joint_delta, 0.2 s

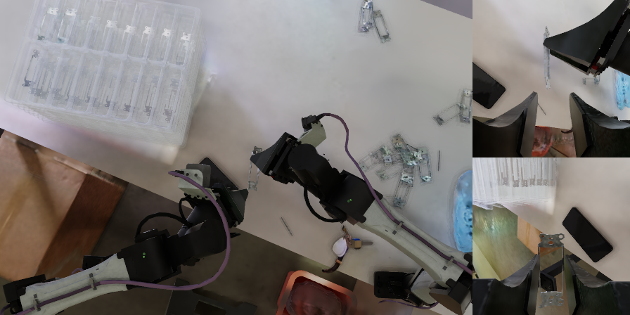R joints 54 104 94 -28 6 72, 293 34 241, 54 58 -61, -10 -68 -73, 29. L joints -67 74 75 -37 -35 -61, 210 90 303, 79 -39 -47, -9 -83 55, 36. Camera 131 84 1143, 18 1 -98, 4 -100 0

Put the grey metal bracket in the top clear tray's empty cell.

R504498522527492512484 L496503491511477491499
